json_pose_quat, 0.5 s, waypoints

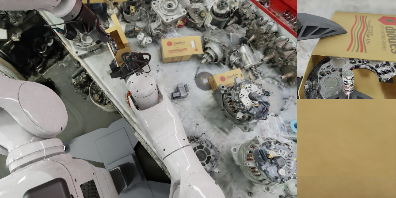R 260 415 73, 0 86 -50, 100 0 0, 67. L 228 453 181, 38 -14 -91, -2 99 -16, 8. Camera 193 39 762, 12 26 -96, 91 -42 0
{"right": {"position": [0.260, 0.415, 0.073], "rotation": [0.353, -0.613, -0.612, -0.353], "gripper": 0.067}, "left": {"position": [0.228, 0.453, 0.181], "rotation": [0.194, -0.026, 0.978, -0.076], "gripper": 0.008}}

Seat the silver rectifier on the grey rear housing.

{"right": {"position": [0.259, 0.416, 0.073], "rotation": [0.354, -0.613, -0.613, -0.352], "gripper": 0.026}, "left": {"position": [0.232, 0.457, 0.312], "rotation": [0.202, -0.024, 0.976, -0.071], "gripper": 0.000}}
